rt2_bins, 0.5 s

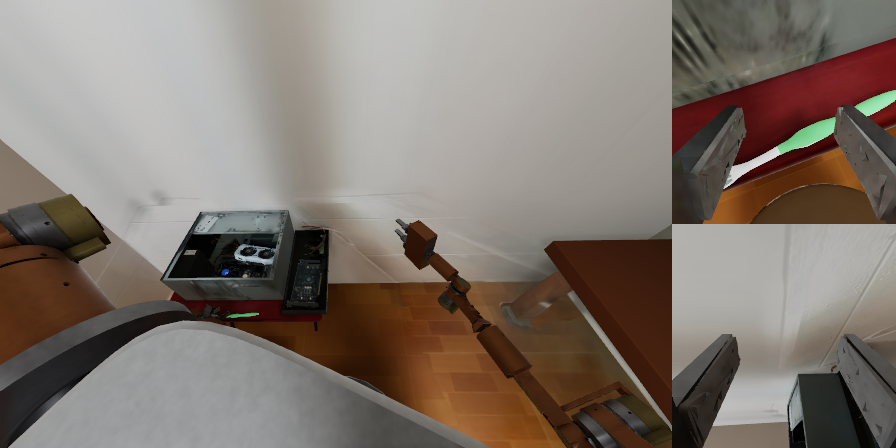R 704 41 276, 64 76 -10, -4 -10 -99, 44. L 231 577 73, 72 3 -69, 3 -100 -1, 39. Base. Head 23 49. Camera 114 22 919, 60 28 -75, 38 -92 -4

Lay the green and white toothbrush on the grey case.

0 128 128 128 128 128 128 121 131 123 122 128 128 196 136 128 128 128 128 128
